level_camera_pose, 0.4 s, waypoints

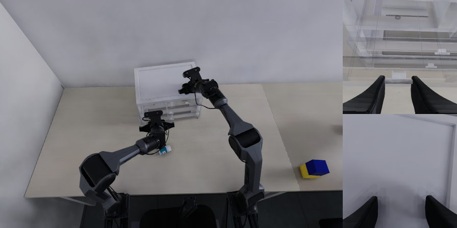R 83 774 643, -30 70 65, 91 0 42, 51. L -82 840 462, -12 68 72, 99 1 15, 29. Camera 1018, -1 85 52, 100 1 0
R521694411470570565591500542051 L479710365488568572599501515029

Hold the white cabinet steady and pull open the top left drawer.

R521696410470572563590500543052 L480710359488569572599502515000
